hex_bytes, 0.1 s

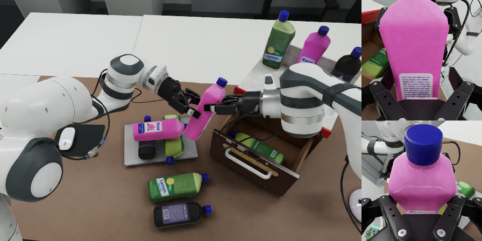R 85 613 525, -92 31 25, 38 50 78, 74. L 70 634 510, 82 23 -52, -36 -49 -79, 88. Camera 924, -1 80 60, 100 1 0

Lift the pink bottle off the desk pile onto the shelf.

7CB7EE7B38008008006BC80080578F800800800000
